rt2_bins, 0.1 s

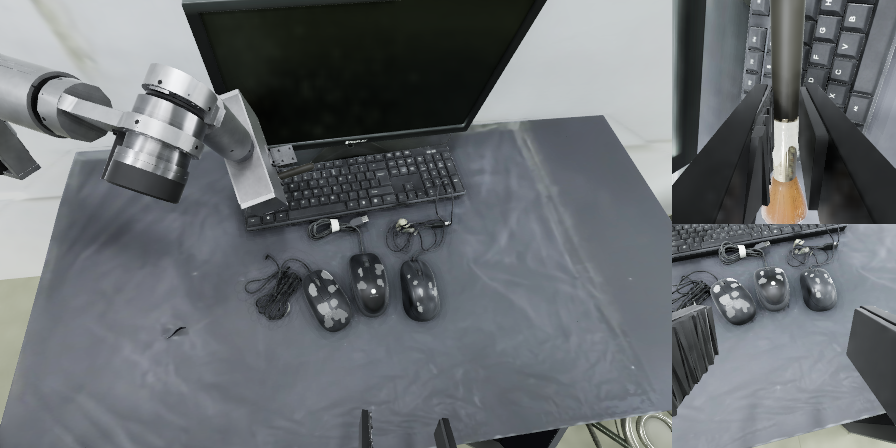R 538 -150 171, 52 59 -62, 75 -66 0, 72. L 604 244 94, 27 23 -94, -23 -93 -30, 13. Camera 503 -50 555, 28 32 -91, 81 -59 4

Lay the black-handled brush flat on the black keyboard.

0 128 128 128 128 128 128 0 135 133 121 134 129 117 226
